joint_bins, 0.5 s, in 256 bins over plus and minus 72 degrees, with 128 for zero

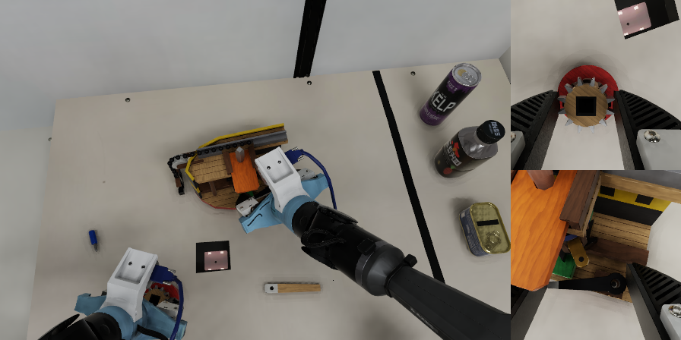R joints 33 92 -46 -32 12 40, 347 -83 69, 58 26 -78, 40 -92 0, 71. L joints -52 70 -35 11 47 -37, 168 131 61, 26 -10 -96, -36 -93 0, 48. Camera 121 -39 710, 38 -4 -92, -11 -99 0

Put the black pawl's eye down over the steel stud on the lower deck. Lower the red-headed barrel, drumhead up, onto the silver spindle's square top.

128 130 128 125 128 132 83 128 128 128 128 128 128 11
